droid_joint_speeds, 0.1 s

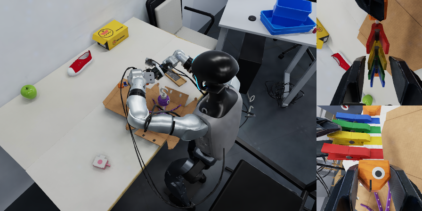R joints -64 -26 -1 30 71 79 16, 367 -10 149, 29 90 -32, 39 -42 -82, 34. L joints -107 57 -83 1 -8 14 -51, 380 48 190, 47 -31 -83, -61 56 -56, 31. Camera -145 516 958, 37 -46 -81, -78 -63 0

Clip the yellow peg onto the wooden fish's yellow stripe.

[0.00, 0.00, 0.00, 0.00, 0.00, 0.00, 0.00, 0.76, -0.11, 0.33, 0.17, -0.01, -0.28, -0.25, -0.32, 0.60]
